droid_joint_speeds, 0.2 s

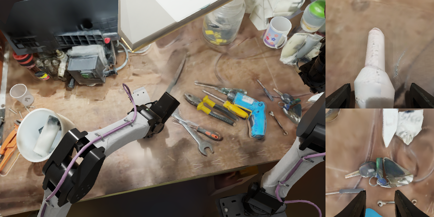R joints -38 112 98 -63 10 39, 314 -599 142, 6 -27 -96, -98 -19 0, 30. L joints -52 132 96 -33 -37 -60, 386 -24 34, 64 15 -76, 25 -97 1, 62. Camera -18 -19 857, 44 -9 -90, -20 -98 0

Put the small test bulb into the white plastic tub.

[0.00, 0.00, 0.00, 0.00, 0.00, 0.00, 0.66, 0.00, -0.01, -0.02, 0.00, 0.02, 0.00, 0.76]
